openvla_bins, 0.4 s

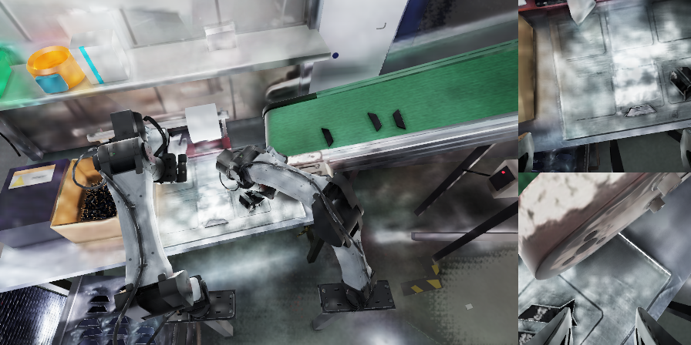R 42 37 909, 39 12 91, 80 44 -40, 43. L -244 1 735, -2 11 99, 100 -8 3, 98. Camera 917, -2 -55 -83

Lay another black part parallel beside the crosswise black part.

192 86 101 116 113 92 111 128 128 128 128 128 128 255
